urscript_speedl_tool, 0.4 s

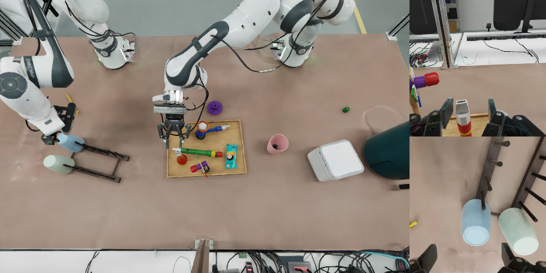R -630 746 298, -34 94 0, 3 1 -100, 84. L -143 764 234, -4 39 -92, -100 1 4, 49. Camera 933, -2 94 34, 100 2 0

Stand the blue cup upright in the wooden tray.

speedl(in_tool([-0.007, 0.002, 0.026, 0.00, -0.01, 0.01]), a=5) # right
rq_move(4) # right
speedl(in_tool([0.000, 0.000, 0.000, 0.00, 0.00, 0.00]), a=5) # left
rq_move(110) # left
